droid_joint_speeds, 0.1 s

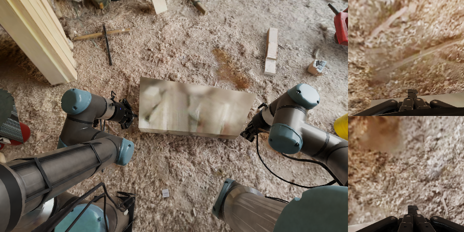R joints 62 -96 144 -130 -81 -86, 329 -249 29, -6 21 -98, -84 51 16, 0. L joints 73 -83 148 -175 -105 64, 399 223 31, 24 -34 -91, 97 15 20, 0. Camera 95 31 764, 39 2 -92, 3 -100 -1

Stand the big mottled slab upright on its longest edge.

[0.04, 0.03, 0.01, -0.05, 0.01, 0.04, 1.00, -0.06, 0.03, 0.02, -0.07, 0.02, -0.06, 1.00]
